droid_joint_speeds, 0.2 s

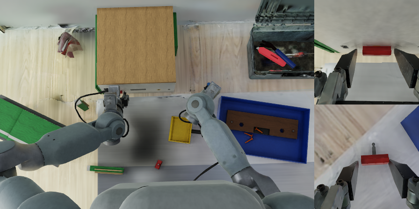R joints -62 80 2 79 74 -17 66, 377 -177 16, 23 -19 -96, -66 -76 0, 43. L joints 35 -47 56 -89 -85 -2 -47, 419 184 58, 56 1 -83, 2 -100 -1, 52. Camera 133 31 1330, 18 -1 -98, -3 -100 0

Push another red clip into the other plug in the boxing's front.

[0.03, -0.05, -0.06, 0.00, 0.08, 0.02, 0.00, 1.00, 0.00, 0.00, 0.00, 0.00, 0.00, 0.00, 0.00, 0.48]
